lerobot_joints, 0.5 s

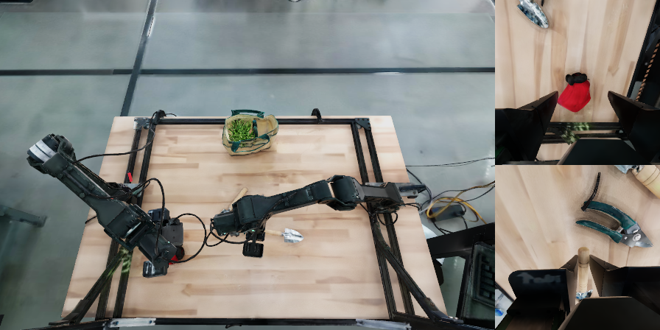R joints 12 144 129 -82 -4 19, -100 -16 58, -3 -12 -99, 99 -13 -2, 16. L joints -40 78 56 -58 0 -47, -163 264 123, -11 -13 -98, -98 -13 13, 80. Camera -260 11 925, 42 1 -91, 0 -100 -1
{"right_j1.pos": 12.0, "right_j2.pos": 143.5, "right_j3.pos": 128.5, "right_j4.pos": -82.0, "right_j5.pos": -3.7, "right_j6.pos": 18.6, "right_grip.pos": 20, "left_j1.pos": -39.7, "left_j2.pos": 78.1, "left_j3.pos": 55.6, "left_j4.pos": -57.9, "left_j5.pos": 0.4, "left_j6.pos": -47.5, "left_grip.pos": 99}

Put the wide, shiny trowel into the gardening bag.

{"right_j1.pos": 11.9, "right_j2.pos": 139.1, "right_j3.pos": 127.9, "right_j4.pos": -83.4, "right_j5.pos": -3.8, "right_j6.pos": 18.6, "right_grip.pos": 0, "left_j1.pos": -39.7, "left_j2.pos": 78.1, "left_j3.pos": 55.6, "left_j4.pos": -57.9, "left_j5.pos": 0.4, "left_j6.pos": -47.5, "left_grip.pos": 100}
